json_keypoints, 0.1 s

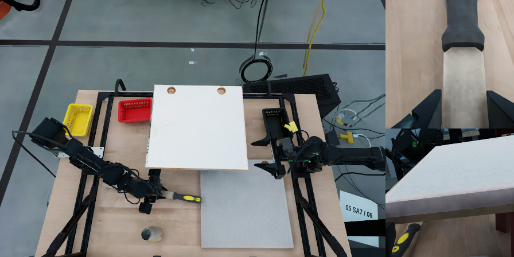R -3 -218 196, -3 100 0, 99 3 -12, 80. L -127 135 38, -10 -69 -72, -99 15 -1, 26. Camera -274 12 1025, 41 1 -91, 2 -100 0
{"right": {"points": [0.2, -337.7, 196.3, -52.6, -219.1, 201.9, 46.4, -216.4, 189.7]}, "left": {"points": [-115.6, 217.8, 123.7, -150.1, 138.3, 37.6, -104.6, 131.6, 37.8]}}

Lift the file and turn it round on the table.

{"right": {"points": [0.2, -337.7, 196.2, -52.8, -219.2, 201.8, 46.2, -216.4, 189.6]}, "left": {"points": [-112.3, 220.4, 122.8, -141.8, 142.0, 36.3, -122.5, 137.0, 36.5]}}
